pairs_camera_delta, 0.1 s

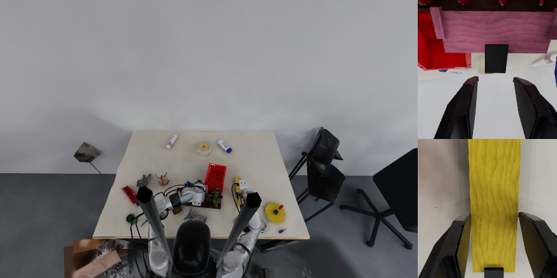R 196 360 1047, -1 38 92, 100 1 0, 39. L -55 257 968, -2 -7 100, -99 -15 -3, 33. Camera 1061, 1 -65 -76

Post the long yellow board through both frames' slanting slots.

R: position x=+3 y=-30 z=-7 rotation rx=+5.9 ry=-2.0 rz=-4.8 grip=-39 | L: position x=-15 y=-11 z=-28 rotation rx=-1.2 ry=+6.6 rz=-1.0 grip=-7
